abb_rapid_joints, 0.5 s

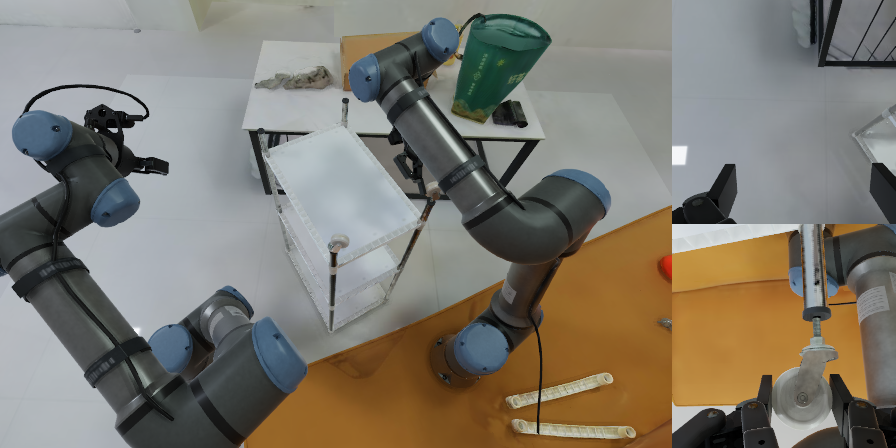R joints -55 -106 -57 -165 107 9, 300 -238 453, -84 -24 -49, 27 -96 1, 40. L joints -46 -53 -110 -84 71 40, 375 441 418, 50 2 -87, 0 -100 -3, 88. Camera -158 -2 1060, 51 -2 -86, -1 -100 2
T_ROB_R: MoveAbsJ [-54.6,-106.4,-57.4,-165.3,107.3,9.4], vmax, fine, tool0;
T_ROB_R: g_MoveTo 40.5;
T_ROB_L: MoveAbsJ [-45.8,-52.9,-109.8,-83.8,70.9,39.5], vmax, fine, tool0;
T_ROB_L: g_MoveTo 87.6;

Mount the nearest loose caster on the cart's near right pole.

T_ROB_R: MoveAbsJ [-54.6,-106.0,-58.8,-164.2,107.3,9.4], vmax, fine, tool0;
T_ROB_R: g_MoveTo 0.0;
